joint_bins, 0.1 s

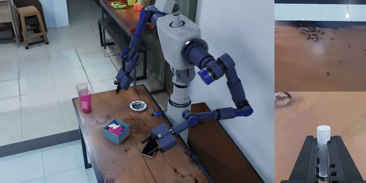R joints -64 80 40 -128 -5 111 47, 356 -162 148, 49 -1 -87, 2 -100 2, 4. L joints 108 94 -80 -121 23 26 -16, 369 425 171, 92 0 -38, 0 -100 0, 82. Camera 804 1474 1305, -28 -78 -56, -94 34 0

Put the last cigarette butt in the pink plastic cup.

128 128 128 128 129 128 128 0 128 128 128 128 128 128 128 255
